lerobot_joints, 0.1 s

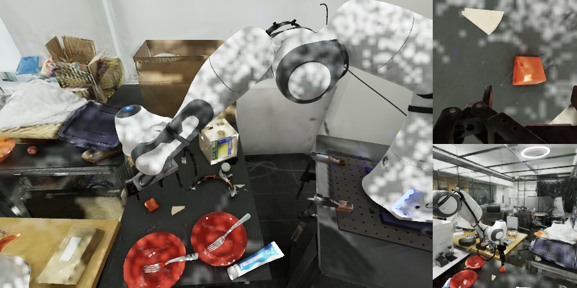R joints 11 72 -2 -64 0 138 40, 733 129 80, 1 0 -100, 52 85 1, 87. Camera 342 545 725, 24 -74 -63, -95 -31 0
{"j1.pos": 10.8, "j2.pos": 72.1, "j3.pos": -1.7, "j4.pos": -64.5, "j5.pos": 0.3, "j6.pos": 138.2, "j7.pos": 39.5, "grip.pos": 99}

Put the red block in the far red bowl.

{"j1.pos": 10.9, "j2.pos": 73.7, "j3.pos": -2.0, "j4.pos": -61.3, "j5.pos": 0.6, "j6.pos": 136.1, "j7.pos": 40.8, "grip.pos": 99}
